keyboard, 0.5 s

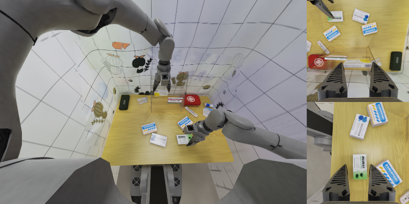R 243 674 168, -18 98 -2, -3 1 100, 89. L 61 492 480, 0 100 5, -100 0 -3, 111. Base. Head 0 53. Camera 745, 0 80 60, 100 0 0

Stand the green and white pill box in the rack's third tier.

R> f23 w3 x1 L> d1 f17 w2 x4
